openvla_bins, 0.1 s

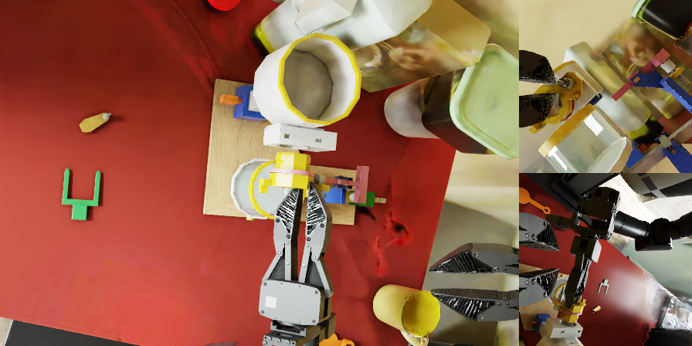R 206 122 642, -90 6 43, -14 -98 -15, 23. L 59 23 723, 9 -100 3, -92 -7 39, 10. Camera 868, 37 -1 -93

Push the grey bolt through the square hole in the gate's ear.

128 128 128 128 128 128 64 128 127 128 128 128 128 0
